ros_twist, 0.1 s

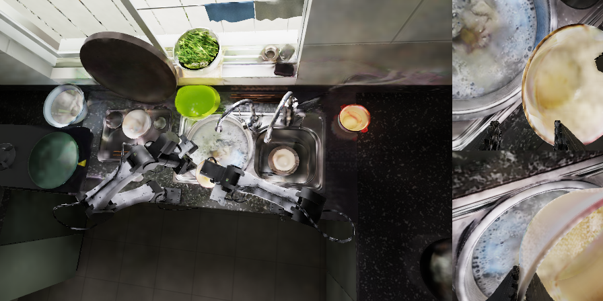R 89 -10 147, 8 31 -95, 21 92 32, 6. L 132 108 197, 2 -47 -88, -62 -70 35, 38. Camera -6 -211 1155, 20 19 -96, 9 -98 -17

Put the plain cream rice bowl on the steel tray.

right_twist: {linear: {x: -0.009, y: -0.007, z: 0.008}, angular: {x: 0.05, y: 0.00, z: 0.02}}
right_gripper: {position: 0.000}
left_twist: {linear: {x: 0.022, y: -0.038, z: -0.055}, angular: {x: -0.04, y: 0.02, z: -0.02}}
left_gripper: {position: 0.042}
